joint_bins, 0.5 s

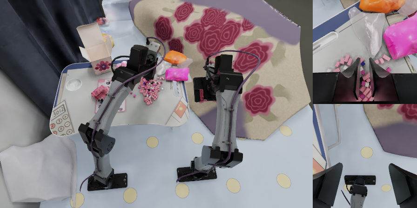R joints -12 86 110 -88 -6 -9, 274 -276 27, 45 1 -89, -2 -100 -2, 87. L joints -31 111 124 -46 2 1, 445 -47 46, 70 -46 -54, -55 -84 1, 16. Camera -116 -25 702, 49 -3 -87, -9 -100 -2

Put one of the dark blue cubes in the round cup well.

128 128 128 128 128 128 255 128 127 123 130 127 128 46
